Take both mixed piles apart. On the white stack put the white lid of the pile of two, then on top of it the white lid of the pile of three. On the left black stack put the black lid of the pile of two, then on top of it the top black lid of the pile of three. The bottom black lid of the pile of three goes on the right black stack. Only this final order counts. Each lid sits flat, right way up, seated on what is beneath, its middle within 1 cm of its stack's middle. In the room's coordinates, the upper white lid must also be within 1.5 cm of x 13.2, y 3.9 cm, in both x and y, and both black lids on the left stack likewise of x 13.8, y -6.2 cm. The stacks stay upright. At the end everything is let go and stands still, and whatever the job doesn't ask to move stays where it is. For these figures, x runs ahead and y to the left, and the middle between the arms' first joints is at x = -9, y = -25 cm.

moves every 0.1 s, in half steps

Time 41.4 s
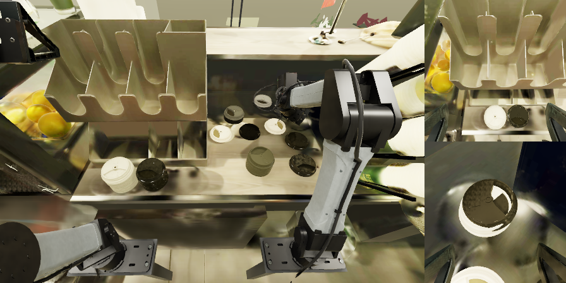C549 R591622401554566552569500428081 L428529325499563578600500501098

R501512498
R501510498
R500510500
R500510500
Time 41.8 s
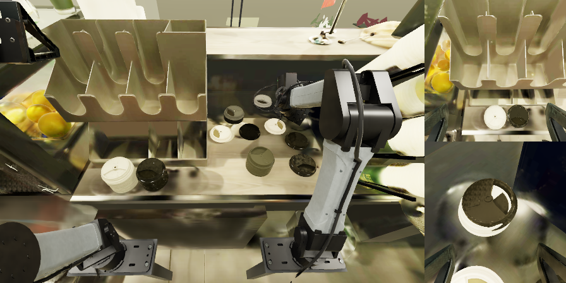C549 R591622401554566552570499428081 L428529325499563578600500501098

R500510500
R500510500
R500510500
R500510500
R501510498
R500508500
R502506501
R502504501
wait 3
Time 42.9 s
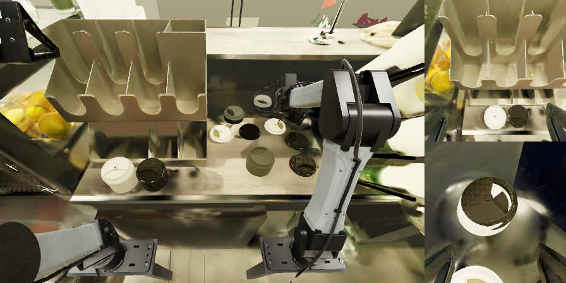C549 R591623401554567551570498428081 L428529325499563578600500501098

R514500519499506502517
R527496539498510504517
R548492552500516504508
R564486554504522506500
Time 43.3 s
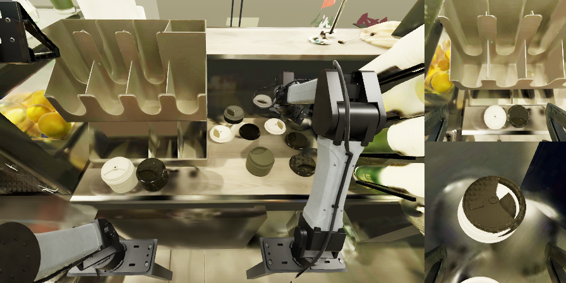C549 R593626406554570546569495427098 L428529325499563578600500501098

R575486548506526507500
R574488545505526509500
R564488545505526509500
R557484547508524507500
